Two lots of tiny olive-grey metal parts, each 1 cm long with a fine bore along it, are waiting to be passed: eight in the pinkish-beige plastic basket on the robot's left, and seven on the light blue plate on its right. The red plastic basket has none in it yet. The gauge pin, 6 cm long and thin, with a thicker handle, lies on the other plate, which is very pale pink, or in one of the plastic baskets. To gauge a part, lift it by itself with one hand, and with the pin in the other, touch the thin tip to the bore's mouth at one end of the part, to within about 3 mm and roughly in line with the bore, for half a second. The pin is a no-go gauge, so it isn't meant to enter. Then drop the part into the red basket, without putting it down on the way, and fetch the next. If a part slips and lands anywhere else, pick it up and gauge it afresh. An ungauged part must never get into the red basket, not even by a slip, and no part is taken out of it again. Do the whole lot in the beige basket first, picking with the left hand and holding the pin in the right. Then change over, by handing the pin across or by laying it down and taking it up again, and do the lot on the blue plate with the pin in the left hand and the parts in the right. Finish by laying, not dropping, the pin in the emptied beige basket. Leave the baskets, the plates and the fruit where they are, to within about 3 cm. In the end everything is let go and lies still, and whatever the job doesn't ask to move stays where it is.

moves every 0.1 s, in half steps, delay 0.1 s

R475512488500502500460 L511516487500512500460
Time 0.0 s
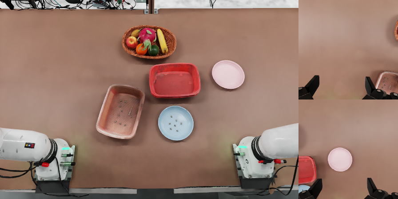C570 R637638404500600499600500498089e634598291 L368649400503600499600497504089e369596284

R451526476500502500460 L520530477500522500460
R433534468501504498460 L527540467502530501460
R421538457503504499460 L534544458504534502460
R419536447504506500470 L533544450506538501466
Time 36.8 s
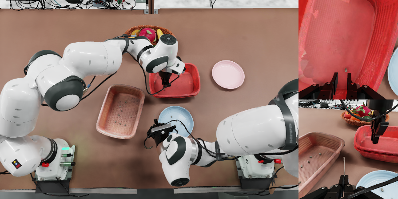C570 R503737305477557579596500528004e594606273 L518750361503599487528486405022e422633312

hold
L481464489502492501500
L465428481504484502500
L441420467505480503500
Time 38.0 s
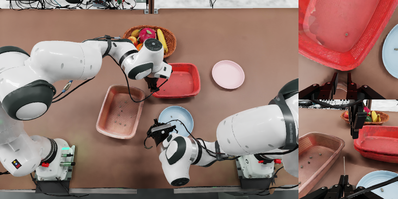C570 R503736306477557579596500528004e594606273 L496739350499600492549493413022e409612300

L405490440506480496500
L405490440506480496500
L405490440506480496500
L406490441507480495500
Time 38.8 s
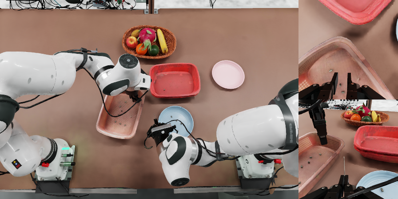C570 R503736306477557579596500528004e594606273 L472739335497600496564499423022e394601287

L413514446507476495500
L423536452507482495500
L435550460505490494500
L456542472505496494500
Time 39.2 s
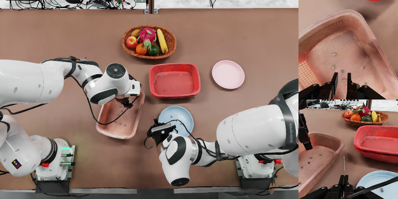C570 R503736306477557579596500528004e594606273 L460743328497600498571501430022e389598281

L468542482505498494500
L481540493504498495500
L487542496504498495500
L490544497
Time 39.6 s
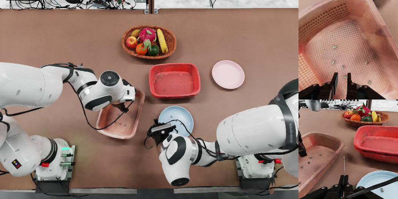C570 R503736306477557579596500528004e594606273 L456749325498600499572501431022e389598281

L495536497
L495534497
L496528500
L496528500
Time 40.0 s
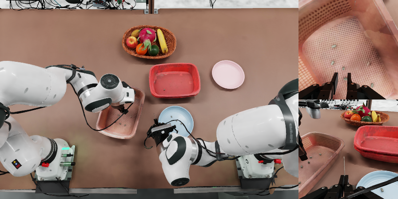C570 R503736306477557579596500528004e594606273 L455753325498600499573501431022e391599284

L496528500
L494528499
L495528497
L496522498
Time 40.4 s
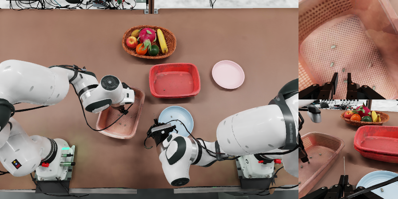C570 R503736306477557579596500528004e594606273 L454756325498600499573501431022e393600286

L496516498
L498510499
L498506499
L498506499
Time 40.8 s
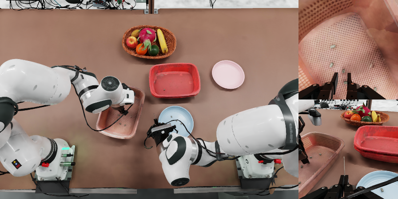C570 R503736306477557579596500528004e594606273 L454758325498600499573501431022e394601287

L498506499
L496506498
L496504498
L496502498
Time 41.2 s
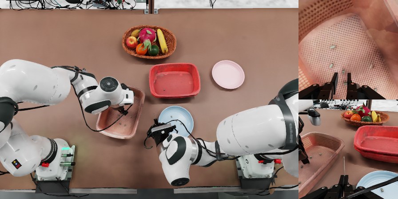C570 R503736306477557579596500528004e594606273 L454758325499600500573501431022e394601287

hold
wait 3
L500506500
L501512498
L499516497
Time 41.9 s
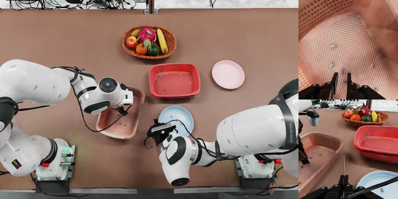C570 R503736306477557579596500528004e594606273 L454758325500600500573500431022e394601287

L500518496
L499520497
L501516498
L501514498
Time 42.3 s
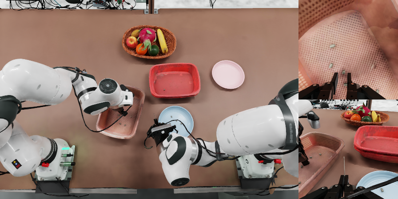C570 R503736306477557579596500528004e594606273 L453761324500600500573500431022e395601288

L503510499
L503508499
L504506500
L504504500
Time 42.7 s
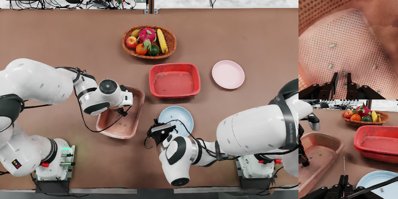C570 R503736306477557579596500528004e594606273 L453762324500600500573500431022e396602289

L505504498
L505502498
L505502498
L504502500
L504502502
L504502502
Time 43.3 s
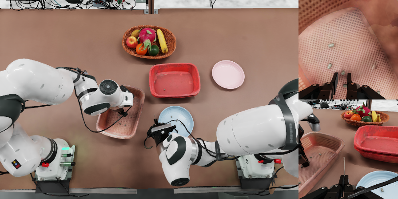C570 R503736306477557579596500528004e594606273 L453762324500600500573500431022e397602289

L504500502
hold
hold
hold
